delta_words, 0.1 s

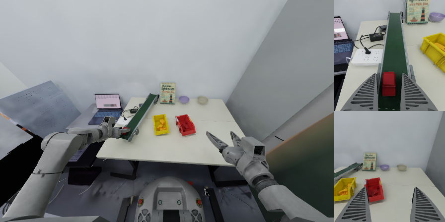R 281 416 298, 0 33 94, 100 0 0, 119. L -327 580 457, 14 71 69, 98 0 -20, 62. Camera 673, 0 65 76, 100 0 0

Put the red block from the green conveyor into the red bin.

R right 0 L down 3 away 1 tipaway 0 close 1
